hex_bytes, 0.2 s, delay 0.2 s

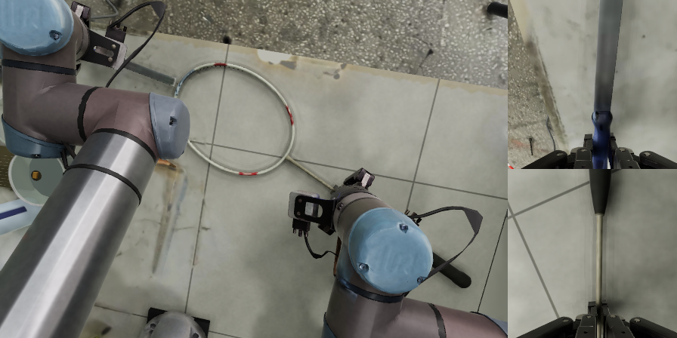R 110 623 -121, 0 100 1, -57 0 -82, 7. L -389 608 160, -40 91 13, -32 0 -95, 19. Camera 642, -9 99 -12, 100 9 0

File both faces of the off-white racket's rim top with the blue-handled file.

800800800800800800FFA7E380080C800800800FF0
